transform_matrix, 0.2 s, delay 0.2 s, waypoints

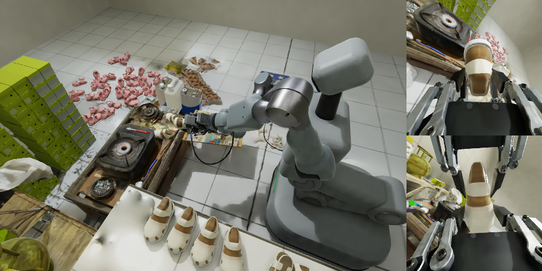R 594 68 266, 88 42 22, 23 -78 58, 65. L 594 86 291, 80 -18 -57, 20 -81 55, 59. Camera 220 738 1093, 24 -59 -77, -93 -37 0
right matrix: -0.418 0.232 0.878 0.594 0.457 -0.782 0.424 0.068 0.785 0.579 0.220 0.266; gripper: 0.065
left matrix: 0.562 0.203 0.802 0.594 0.555 -0.811 -0.184 0.086 0.613 0.548 -0.569 0.291; gripper: 0.059

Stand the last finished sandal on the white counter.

right matrix: -0.423 0.230 0.876 0.594 0.456 -0.781 0.426 0.067 0.783 0.580 0.226 0.267; gripper: 0.024
left matrix: 0.558 0.202 0.805 0.595 0.555 -0.812 -0.181 0.087 0.617 0.547 -0.565 0.292; gripper: 0.017
